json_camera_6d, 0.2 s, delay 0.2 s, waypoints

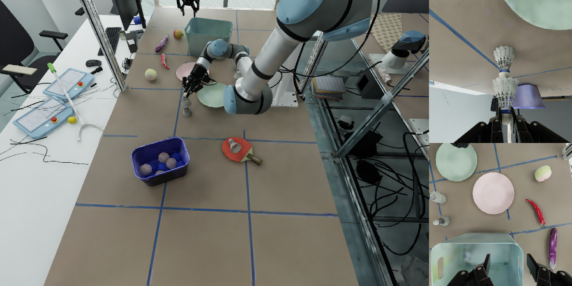R -162 -816 1394, -2 57 82, -98 -19 11, 70. L -158 -271 1216, -47 88 -5, 85 44 -29, 19. Camera 988, 1 -58 -82
{"right": {"position": [-0.162, -0.816, 1.394], "rotation": [-0.219, 0.801, -0.558, -0.976, -0.188, 0.112], "gripper": 0.070}, "left": {"position": [-0.158, -0.271, 1.216], "rotation": [0.231, 0.183, 0.956, 0.850, 0.440, -0.290], "gripper": 0.019}}

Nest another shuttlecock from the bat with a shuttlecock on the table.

{"right": {"position": [-0.162, -0.816, 1.394], "rotation": [-0.220, 0.797, -0.563, -0.975, -0.187, 0.117], "gripper": 0.070}, "left": {"position": [-0.161, -0.248, 1.245], "rotation": [0.238, 0.188, 0.953, 0.849, 0.437, -0.298], "gripper": 0.000}}
